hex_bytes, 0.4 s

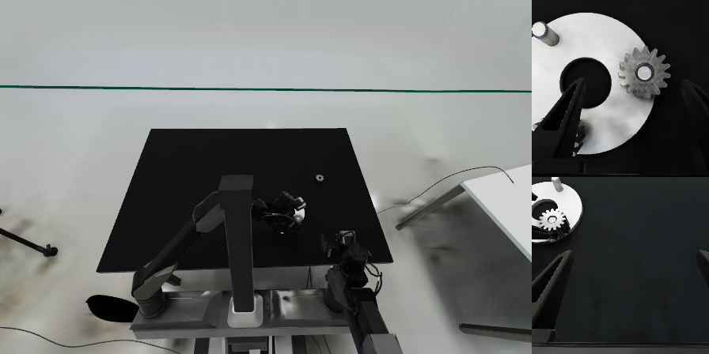R 282 797 279, 1 45 89, 100 -2 0, 94. L 144 885 394, 57 76 32, 47 1 -88, 71. Camera 930, 2 82 56, 100 -2 0

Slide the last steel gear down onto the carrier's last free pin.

8008008008008008000006BC6766538A47E472F3C0
